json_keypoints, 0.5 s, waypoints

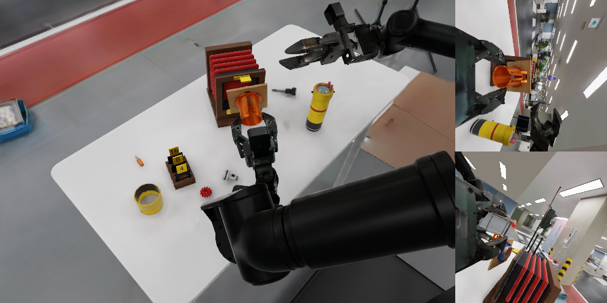R 503 -97 273, 47 88 -2, 41 -24 -88, 57. L 504 18 132, 78 -62 -4, -61 -78 15, 62. Camera 73 535 789, 45 -44 -77, -70 -71 0
{"right": {"points": [446.5, -202.7, 275.8, 487.6, -87.9, 307.5, 519.0, -106.3, 239.3]}, "left": {"points": [410.5, 92.7, 136.9, 479.0, -14.0, 138.1, 529.3, 49.6, 125.9]}}

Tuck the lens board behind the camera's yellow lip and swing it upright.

{"right": {"points": [440.5, -175.0, 276.3, 516.9, -79.0, 279.5, 521.4, -94.7, 231.1]}, "left": {"points": [415.2, 73.5, 112.6, 507.2, -5.6, 103.3, 527.9, 28.6, 103.1]}}
